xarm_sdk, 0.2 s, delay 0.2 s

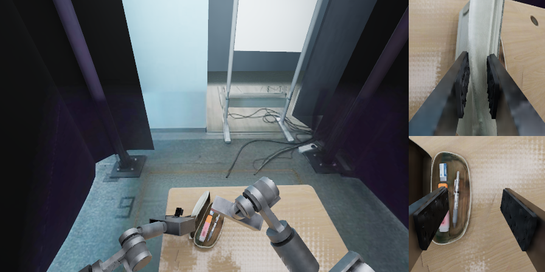R 452 -113 168, 40 -2 -91, -39 -91 -15, 50. L 487 43 90, 52 -59 -62, -34 -81 48, 13. Base. Camera 58 1 906, 77 -1 -63, -1 -100 0
right.set_servo_cartesian([452.2, -112.6, 168.3, -170.9, -22.2, -26.4])
right.set_gripper_position(451)
left.set_servo_cartesian([487.3, 43.2, 90.1, 142.1, -38.4, 2.9])
left.set_gripper_position(119)
base.move(0.0, 0.0, 0.0)

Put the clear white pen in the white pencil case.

right.set_servo_cartesian([444.8, -127.7, 185.6, -170.9, -22.2, -26.5])
right.set_gripper_position(450)
left.set_servo_cartesian([485.1, 36.6, 91.7, 148.1, -40.4, -1.0])
left.set_gripper_position(78)
